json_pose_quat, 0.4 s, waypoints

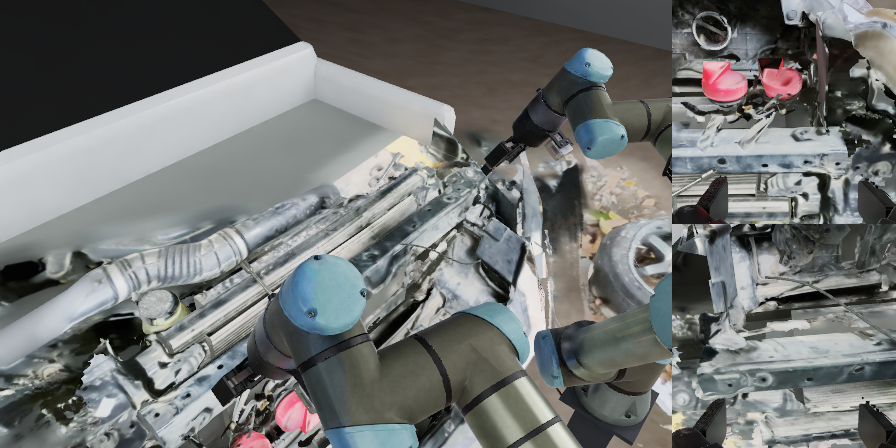R 416 -381 341, 45 -1 -89, 9 99 4, 88. L 369 363 367, 48 -1 -88, 3 100 0, 87. Camera -18 610 993, 53 -57 -63, -73 -69 0
{"right": {"position": [0.416, -0.381, 0.341], "rotation": [0.233, 0.050, 0.971, 0.007], "gripper": 0.088}, "left": {"position": [0.369, 0.363, 0.367], "rotation": [0.249, 0.013, 0.968, -0.003], "gripper": 0.087}}

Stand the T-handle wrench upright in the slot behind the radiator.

{"right": {"position": [0.548, -0.428, 0.297], "rotation": [0.198, 0.205, 0.959, -0.006]}}
